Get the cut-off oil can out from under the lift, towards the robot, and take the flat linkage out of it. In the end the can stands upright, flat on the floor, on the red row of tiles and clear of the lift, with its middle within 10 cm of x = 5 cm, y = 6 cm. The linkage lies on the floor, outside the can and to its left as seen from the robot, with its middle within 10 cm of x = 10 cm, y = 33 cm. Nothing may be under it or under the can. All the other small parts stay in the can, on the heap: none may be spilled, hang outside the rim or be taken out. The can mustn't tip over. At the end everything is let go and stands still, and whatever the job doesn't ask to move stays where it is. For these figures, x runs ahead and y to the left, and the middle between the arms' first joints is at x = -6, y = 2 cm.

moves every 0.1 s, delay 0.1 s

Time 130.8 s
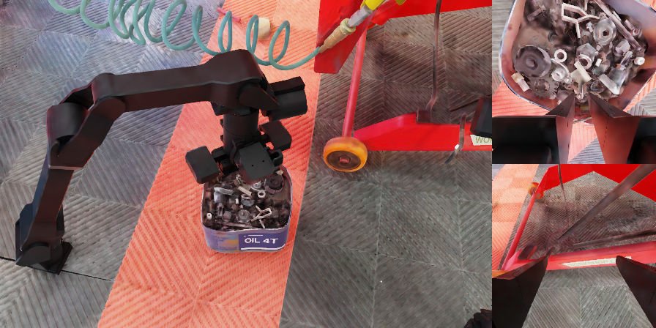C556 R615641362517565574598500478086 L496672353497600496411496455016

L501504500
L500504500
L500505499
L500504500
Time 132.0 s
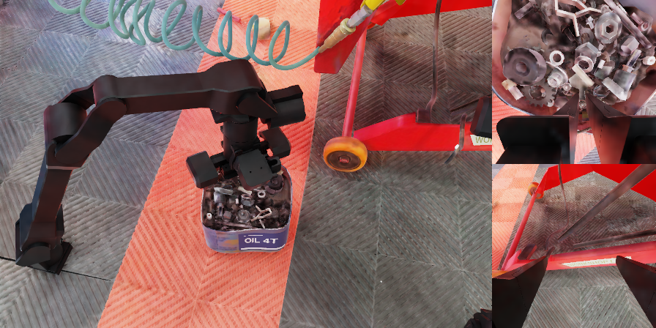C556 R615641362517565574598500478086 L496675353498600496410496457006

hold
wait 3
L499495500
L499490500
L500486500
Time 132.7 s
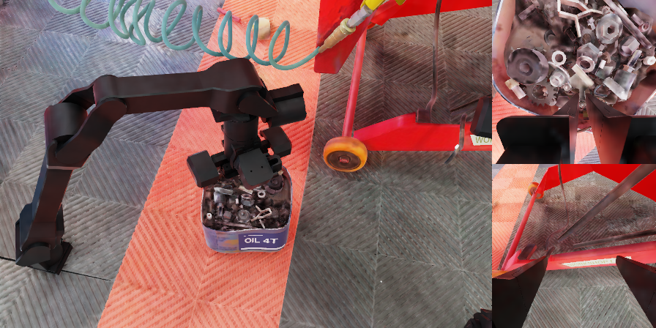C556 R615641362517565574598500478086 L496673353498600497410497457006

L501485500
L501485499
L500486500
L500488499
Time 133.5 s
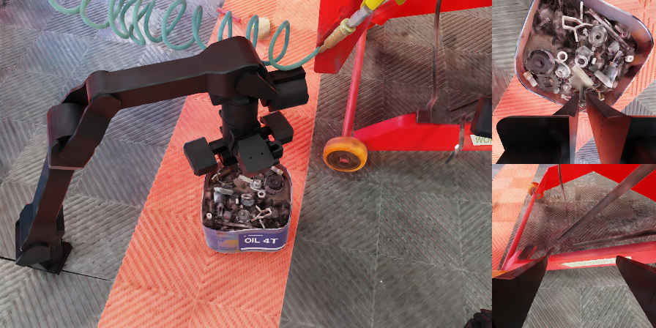C556 R615641362517565574598500478086 L496665353499600497410497457006

hold
L497499500500499500494
L489496500500496500494
L478494500500492500494
L468493500499488500494
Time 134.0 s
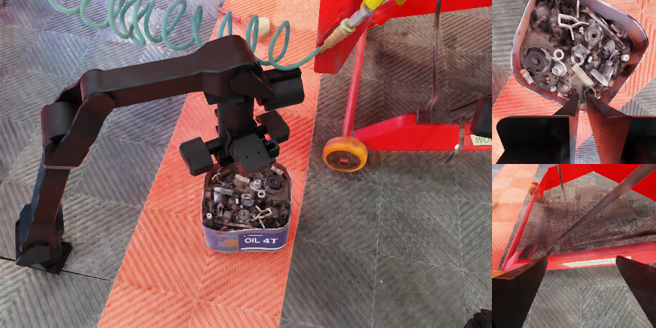C556 R615641362517565574598500478086 L492663353499600497412497452006

L460493499499485500494
L454495497499483500494
L451499494500483500494
L452504493500483500494
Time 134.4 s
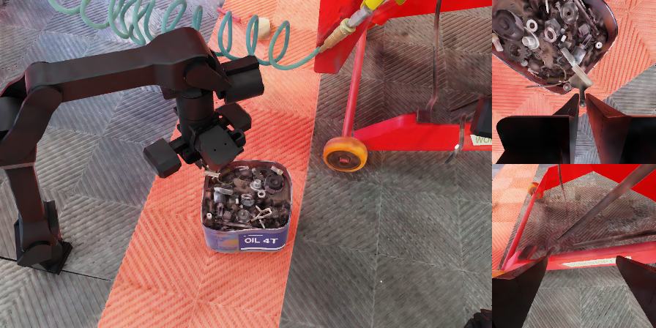C556 R615641362517565574598500478086 L474661352499600496425497434006

L455507492499484500494
L461508492499486500494
L470507493500490500494
L483504495500494500494
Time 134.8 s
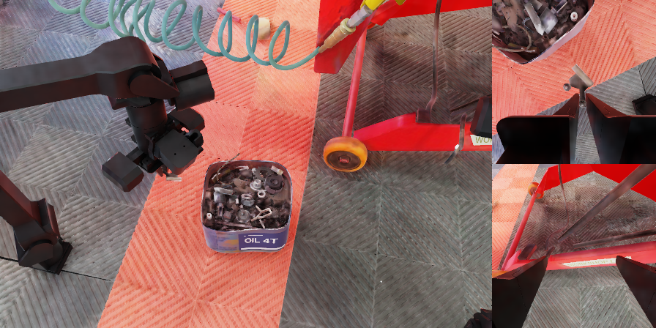C556 R615641362517565574598500478086 L458663348500600496439497421006

L493503498
hold
hold
hold
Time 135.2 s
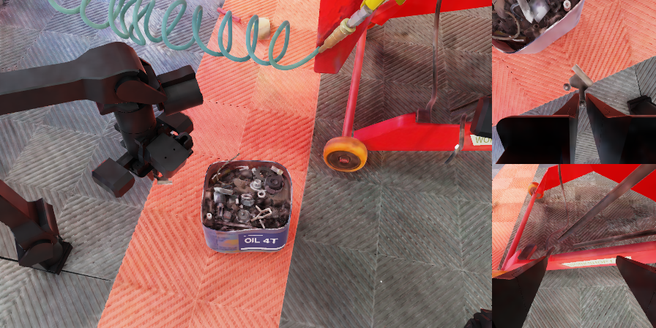C556 R615641362517565574598500478086 L456664348500600496440497420006

hold
L498503502500499500494
L491512507500494500494
L482525513500489500494
L472536516500484500494
L465543516500481500494
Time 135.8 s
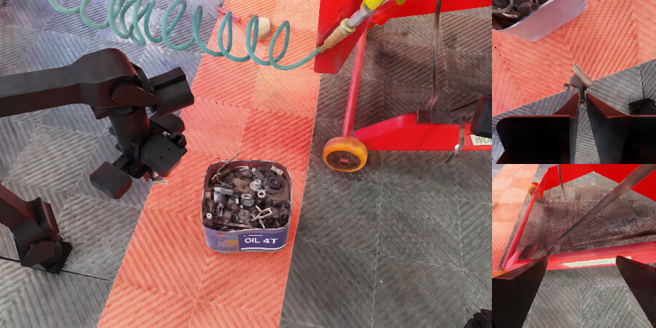C556 R615641362517565574598500478086 L449672352501600496452497413006

L461545512500479500494
L461545507500480500494
L464541502500482500494
L471533499500486500494
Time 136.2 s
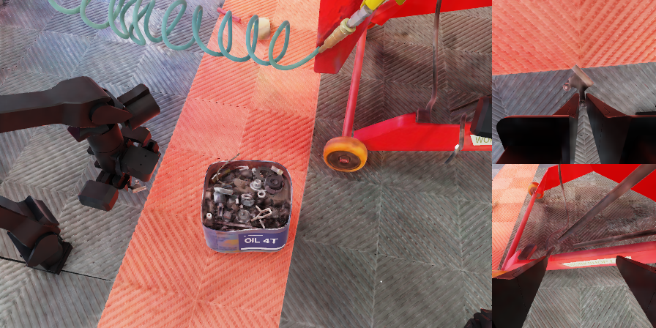C556 R615641362517565574598500478086 L434690354502600496478497403006

L482520498500491500494
L493508499500496500494
hold
hold
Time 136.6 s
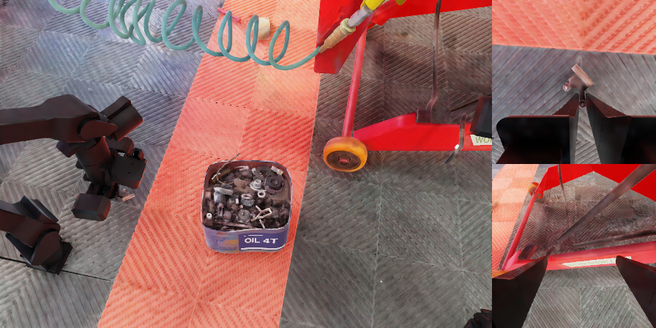C556 R615641362517565574598500478086 L429695354502600497485497401006

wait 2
L499502500
L500503500
L500505499
L500505500
L500505500
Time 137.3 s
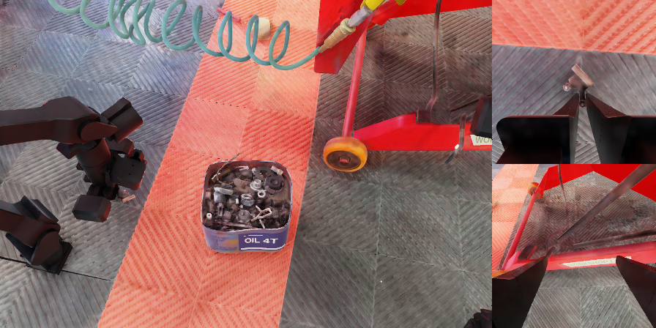C556 R615641362517565574598500478086 L429696354502600497485497401006

L499504500
L499504500
L500504500
L500505499
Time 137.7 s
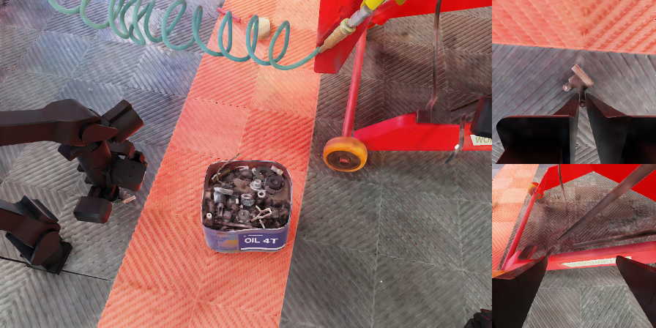C556 R615641362517565574598500478086 L429698354502600497486497401006

L500505500
L500506500
L500504500
hold
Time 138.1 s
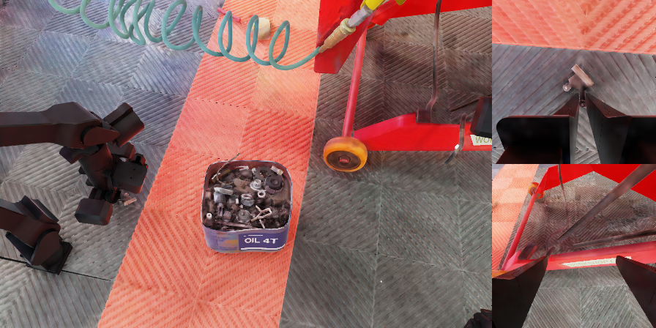C556 R615641362517565574598500478086 L429699354502600497486497401006

hold
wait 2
L500501499500500500516
L500501499500500500516
L500500500500500500515
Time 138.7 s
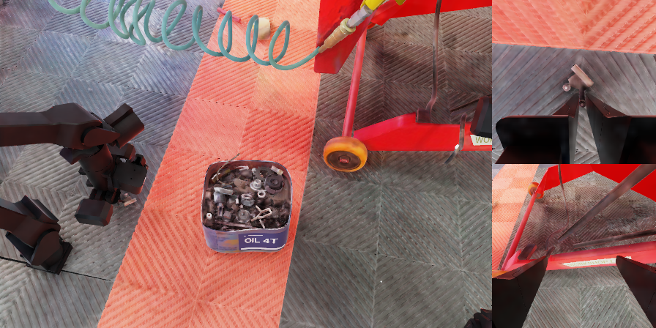C556 R615641362517565574598500478086 L429700353502600497485497401024

hold
hold
hold
hold
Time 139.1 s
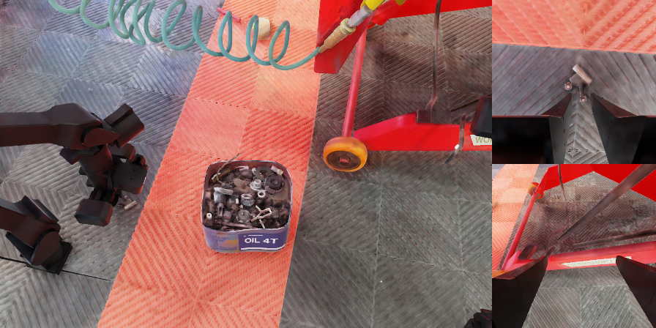C556 R615641362517565574598500478086 L429700353502600497485497401022

hold
L500494500
L500489500
L501486501
L500485500
L501484501
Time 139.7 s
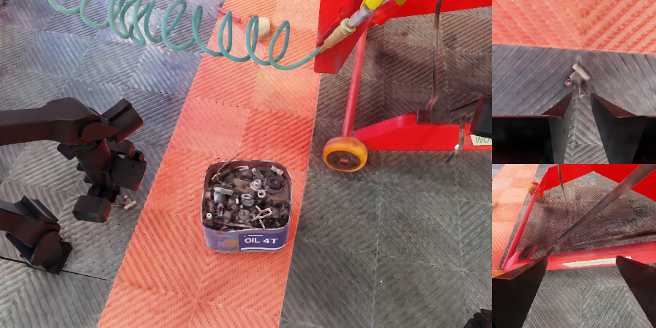C556 R615641362517565574598500478086 L429695354502600497485497401022

L500485500
L500489500
L500489500
L500488500
